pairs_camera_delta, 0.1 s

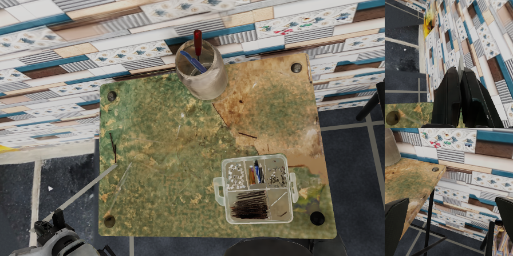R 430 47 594, -33 -74 58, 89 -45 -7, 82. L -317 202 667, -75 -21 62, -4 -94 -35, 2. Camera 870, -25 -24 -94

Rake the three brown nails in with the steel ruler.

R: position x=+0 y=+0 z=+0 | L: position x=+0 y=-2 z=-2 rotation rx=+0.8 ry=-0.1 rz=-0.1 grip=-2
